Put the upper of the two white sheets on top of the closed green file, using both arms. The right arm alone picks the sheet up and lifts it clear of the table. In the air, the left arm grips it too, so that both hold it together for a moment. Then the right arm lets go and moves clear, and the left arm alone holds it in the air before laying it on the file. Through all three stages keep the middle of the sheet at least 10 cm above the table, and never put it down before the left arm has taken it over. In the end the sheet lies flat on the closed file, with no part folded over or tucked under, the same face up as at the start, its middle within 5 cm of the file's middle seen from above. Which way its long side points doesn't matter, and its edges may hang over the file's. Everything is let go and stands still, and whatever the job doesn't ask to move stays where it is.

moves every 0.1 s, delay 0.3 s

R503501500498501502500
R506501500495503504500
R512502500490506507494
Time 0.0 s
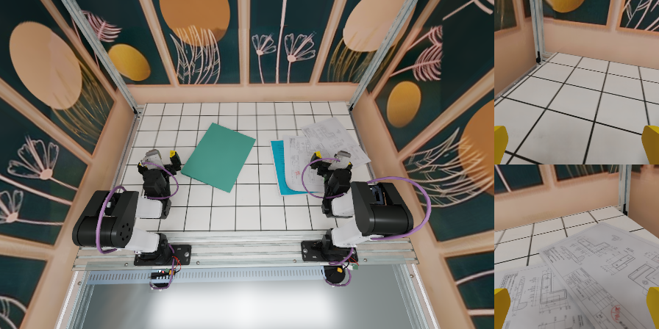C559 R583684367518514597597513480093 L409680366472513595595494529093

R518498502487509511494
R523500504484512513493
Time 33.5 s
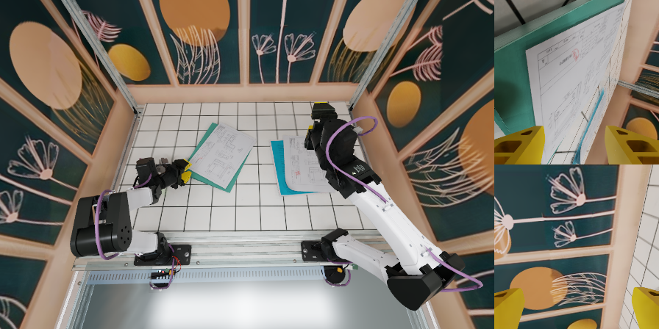C559 R549623364500519598502598481073 L436693359560546566519412543045

L507468492501506496507
L506462497504505497500
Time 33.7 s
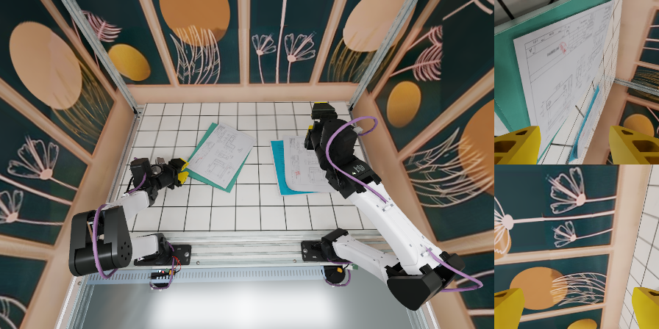C559 R549623364500519598502598481073 L436689356560545566520412542051

L506465498505505497500
L507472497504505496500
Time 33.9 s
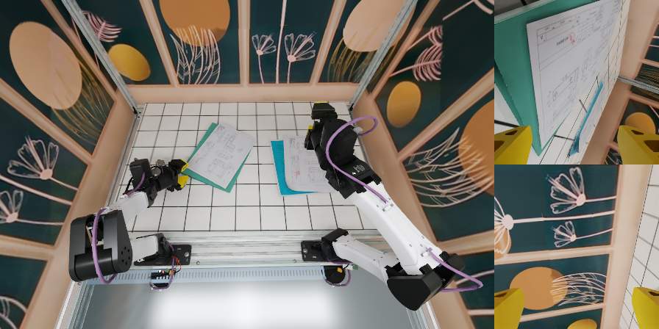C559 R549623364500519598502598481073 L436689354561547564520413546060

L507474497503505496505
L507472498504505497506
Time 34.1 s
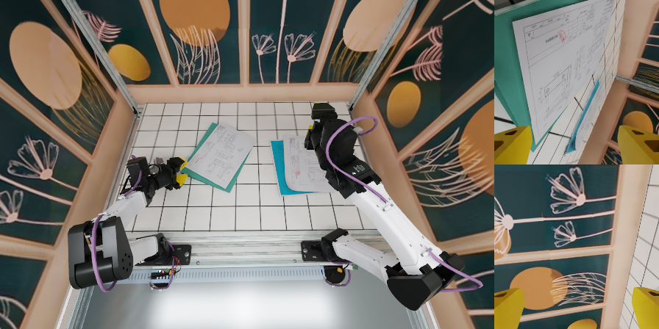C559 R549623364500519598502598481073 L436685354561547564520413545060

L506468499506505497500
L506467500506505497500
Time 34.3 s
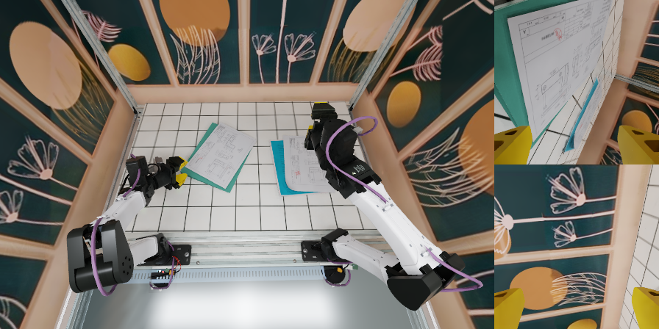C559 R549623364500519598502598481073 L436684353561547564520413546061

L506470499506505497500
L507473499506505497500
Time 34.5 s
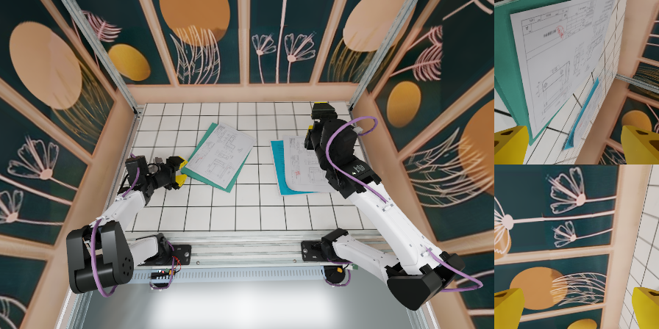C559 R549623364500519598502598481074 L436683353561548563520414547065

L507476499506505497500
L507477499506505497500
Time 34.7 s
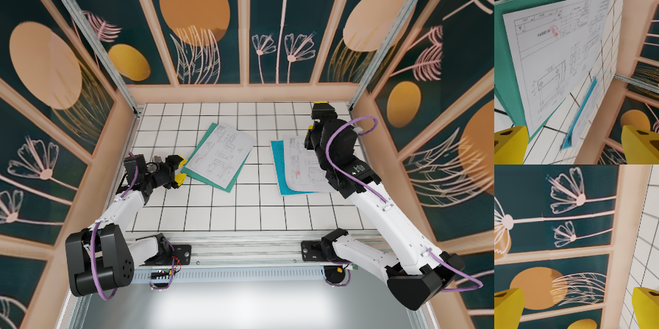C559 R549623364500519598502598481074 L436682353561548563520414546065

L507477500506505497500
L507476500507504497500
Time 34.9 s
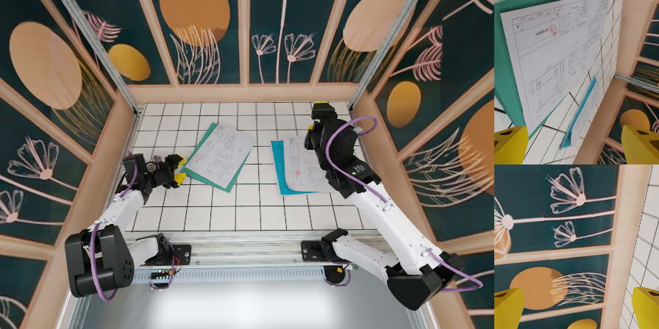C559 R549623364500519598502598481074 L436681353561548563520414547065

L506476501507504497500
L506476501507504497500
